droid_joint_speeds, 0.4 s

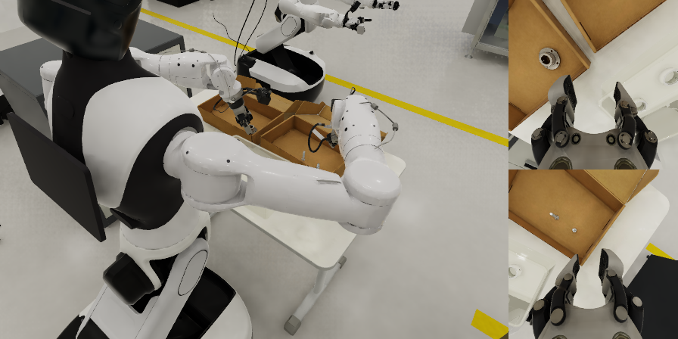R joints -12 -27 5 -95 -8 4 53, 528 -288 175, 46 25 -85, 47 -88 0, 33. L joints 18 -59 -7 -90 15 16 -68, 483 60 121, 25 -23 -94, -67 -75 1, 64. Camera -307 -582 879, 57 44 -69, 61 -79 0

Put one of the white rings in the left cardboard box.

[0.00, 0.00, 0.00, 0.00, 0.00, 0.00, 0.00, 0.73, 0.00, -0.02, 0.04, -0.31, 0.02, 0.13, -0.05, 0.48]
